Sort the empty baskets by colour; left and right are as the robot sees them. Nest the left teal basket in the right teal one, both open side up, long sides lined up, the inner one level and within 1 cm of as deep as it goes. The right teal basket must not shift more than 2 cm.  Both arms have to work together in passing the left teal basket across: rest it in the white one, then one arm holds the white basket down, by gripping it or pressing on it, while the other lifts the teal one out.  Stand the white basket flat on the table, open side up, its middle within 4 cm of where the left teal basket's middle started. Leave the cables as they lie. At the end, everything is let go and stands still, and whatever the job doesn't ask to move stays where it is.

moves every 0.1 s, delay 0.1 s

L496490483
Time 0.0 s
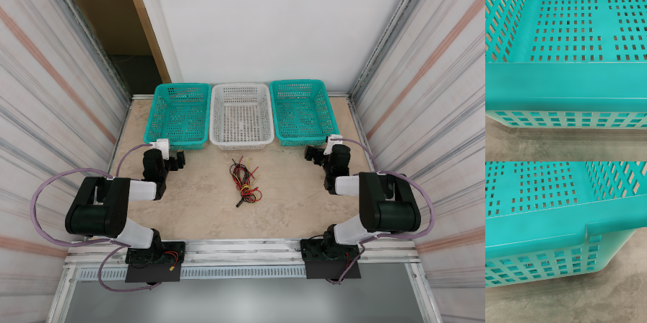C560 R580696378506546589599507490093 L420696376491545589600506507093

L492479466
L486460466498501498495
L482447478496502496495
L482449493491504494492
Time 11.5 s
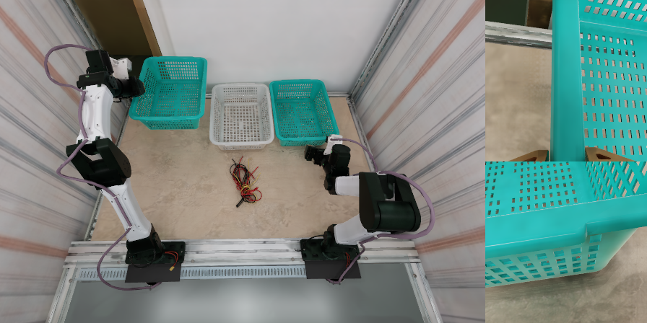C560 R580696378506546589599507490093 L399652420511570571598481504014

L505478501505502497490
L505478501505502497490
L505478501505502497490
L505478501505502497490
L505481501505502497490
L505486500503502497490
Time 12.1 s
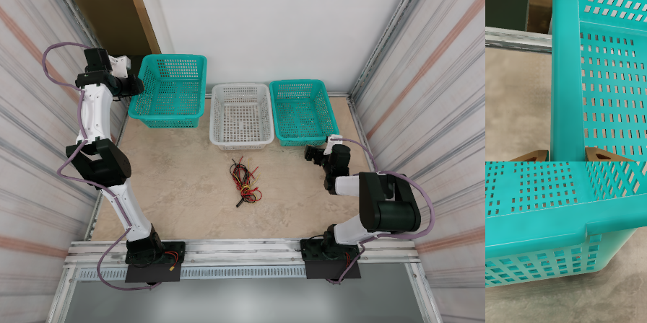C560 R580696378506546589599507490093 L399650420511568572598481503014

L504492499502501497490
L503493499502501497490
L503494499501501498490
L503494499
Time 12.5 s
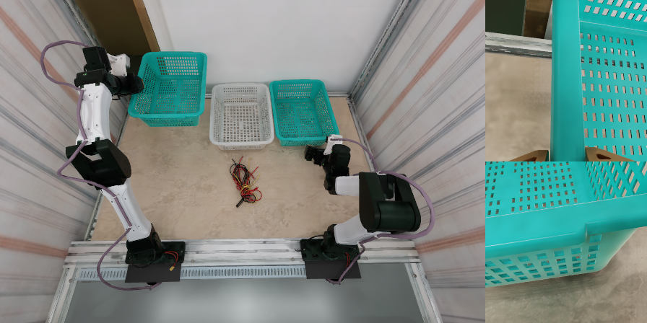C560 R580696378506546589599507490093 L400648421512567573598480503014

L502494499
L502495499
L502496499
L502496499
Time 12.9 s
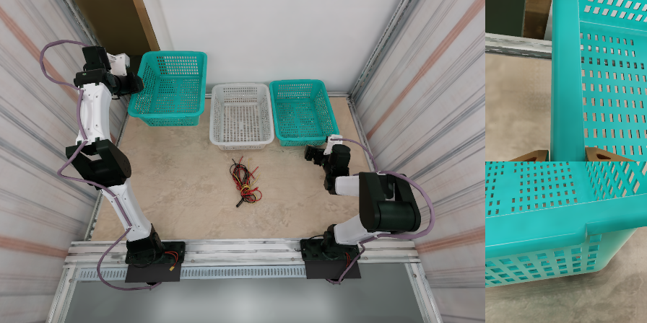C560 R580696378506546589599507490093 L400648421512567573598480503014

R496490490 L517497498
R492479480499499501500 L532498497
R490469471 L544499496
R492474478 L534494496
R490478486495500502492 L530481497506498500490
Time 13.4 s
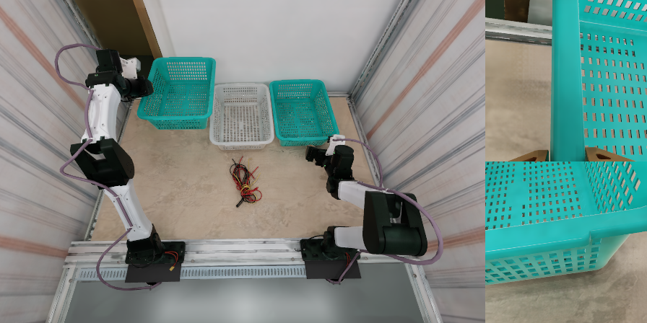C560 R578688374504543590599507492093 L410654420516571568597478501014

R489484492489500503492 L526473498509496501490
R486470496489499504500 L529474497509495501490
R490463502496500503500 L523475498508496501490
R489464507496500504493 L528478498507498500490
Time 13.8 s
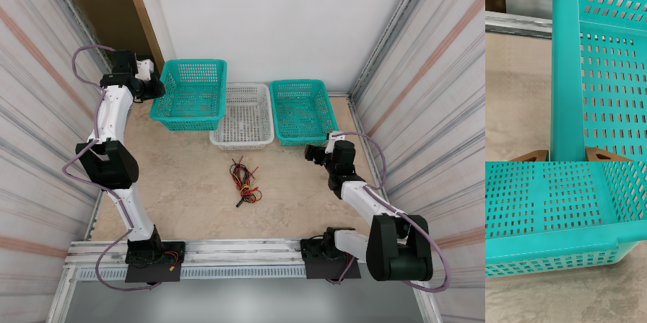C560 R574681371501549587599509494086 L421653419516571568597477501014

R486471510492499504493 L528481498507497501490
R482465517491498505500 L531483497507496501490
R487473514494499504500 L524481498507496501490
R487485518493499505492 L526479499508496500490
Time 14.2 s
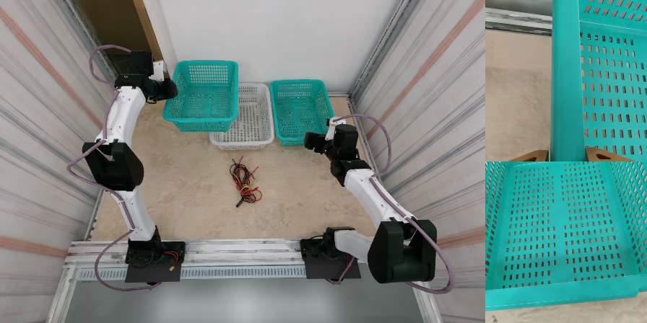C560 R570670376497552585599511496079 L433654418516572567597478501014

R485495524491498505492 L525477500508496500490
R480491536491497506500 L529478499508495501490
R483487529495497505500 L522478499508496500490
R482487528496497505494 L525479500508496500490
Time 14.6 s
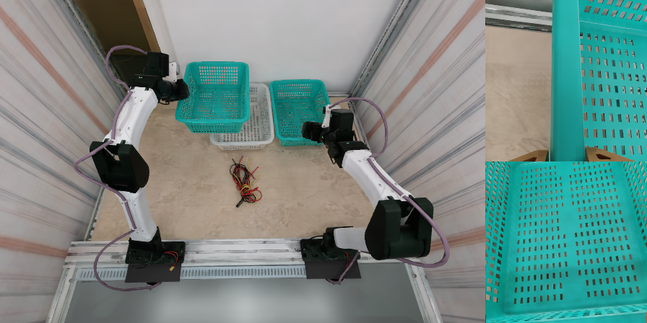C560 R567668385495560580599514496072 L444655417516572567598478501014

R481491530496497506494 L525480501508495500490
R478492540495496506500 L530481502508495500490
R481494531496496506500 L523481503508495500490
R481493530496496506493 L522488505508496499490
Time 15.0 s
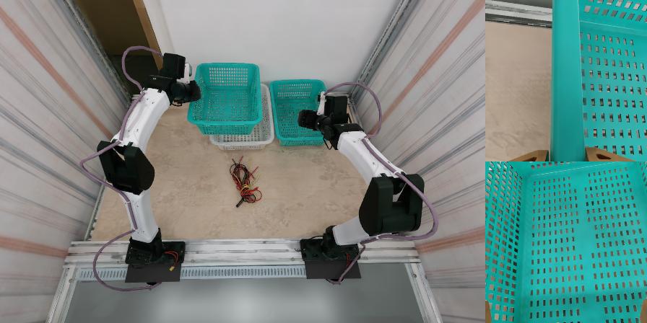C560 R564667395492563577599516498067 L454655415516573567598478500014

R480492531495496506493 L518496508508495499490
R477491540495496506500 L520504510508495500490
R480494530495496505500 L514506511507495500490
R485498513496497505500 L510520510506496500490
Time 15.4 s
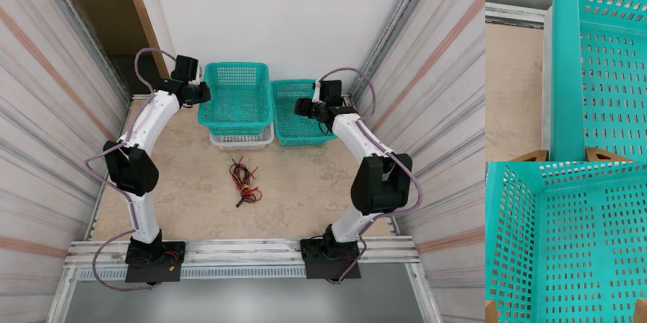C560 R560665407488565575598519500060 L463655414516571569597477500014

R490500501497498504500 L504531512505496500490
R492497500498498503500 L500535513505495501490
R492496501499499503500 L498534513506496501490
R492495502500499503500 L499531516508496500490
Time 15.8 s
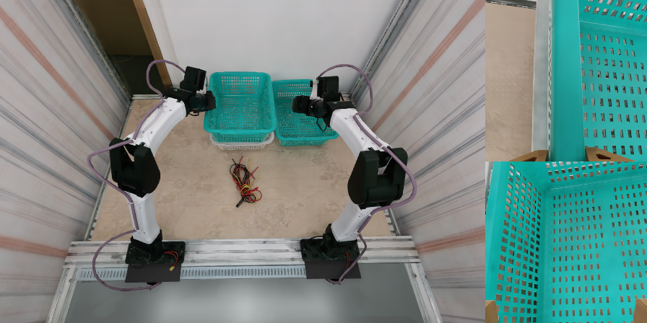C560 R559666408486567573598520500060 L465665413516572567597477501014

R493494503500499503500 L499533514507497501490
R493494503500499503500 L498534511505498502490
R492494503500499503500 L497535509504499503490
R492494503501499503500 L498532509504499503490
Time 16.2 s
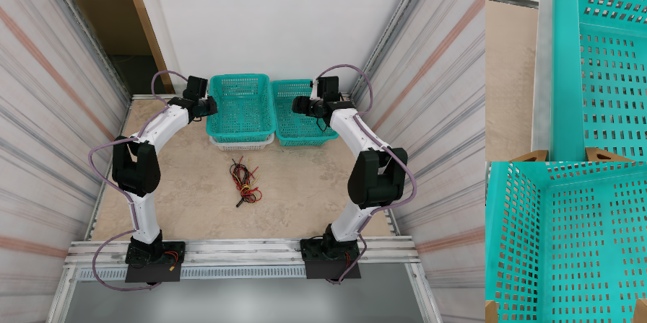C560 R559667408486568572598521500060 L466673415516570570597475503014

R492493503501499503500 L498526508504499502490
R492493504501499503500 L498521508504500502490
R492493504501499503500 L498518508504500502490
R492493504501498503500 L498517508504500503490
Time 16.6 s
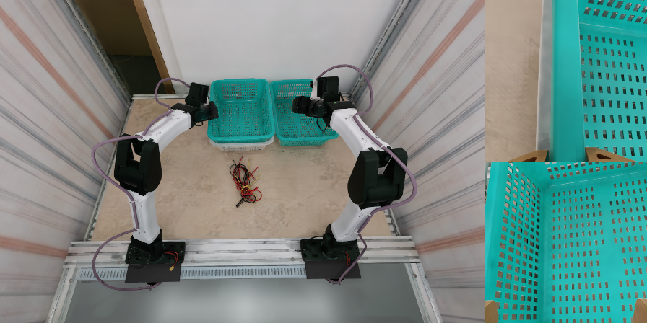C560 R559667408486568572598521500060 L466679416515570570597475503014

R493493504501498502500 L498517507504499503490
R493493504 L497517507504499503490
R493493504 L497517507503499503490
R493493504 L498516506503500502490
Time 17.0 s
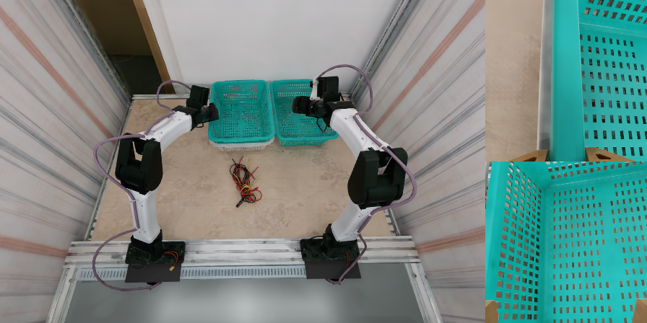C560 R558667408486568572598521500060 L466682416515569570597475503014

R493493504 L497515506503500502490
R493495503 L496514505503499503490
R495498501 L496513505502499503490
R497502500 L496512504502499503490
